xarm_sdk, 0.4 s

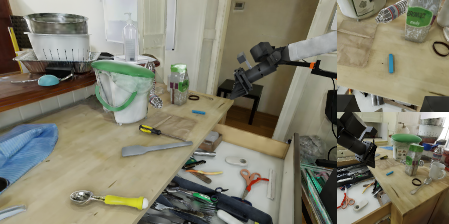R 400 -301 111, 77 -6 -63, -7 -100 2, 29. Camera 473 536 412, 22 -87 -44, -96 -27 4
arm.set_servo_cartesian([399.9, -300.6, 110.6, 178.5, -50.7, -2.7])
arm.set_gripper_position(331)

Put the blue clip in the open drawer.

arm.set_servo_cartesian([447.0, -303.6, 65.3, 179.5, -48.3, -1.5])
arm.set_gripper_position(368)
